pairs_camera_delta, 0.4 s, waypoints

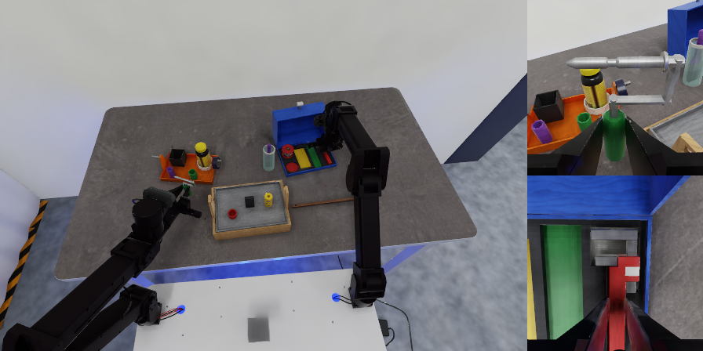R 244 -96 1086, -3 39 92, 97 -22 13, 14. L -235 41 822, 25 -59 76, 95 30 -9, 18. Camera 881, -1 -55 -83

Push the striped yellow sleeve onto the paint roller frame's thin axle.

R: position x=+0 y=-4 z=-11 rotation rx=-0.1 ry=+0.0 rz=+0.0 grip=+11 | L: position x=+8 y=+3 z=-14 rotation rx=-9.8 ry=+0.5 rz=+15.8 grip=-18
